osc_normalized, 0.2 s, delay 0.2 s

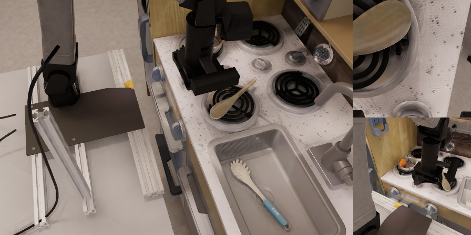R 293 -12 93, 0 1 -100, -100 -4 0, 32. Camera 101 -533 675, 17 56 -81, 96 -29 0

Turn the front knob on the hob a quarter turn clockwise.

[0.021, -0.008, 0.154, -0.022, -0.129, 0.002, 0.11]
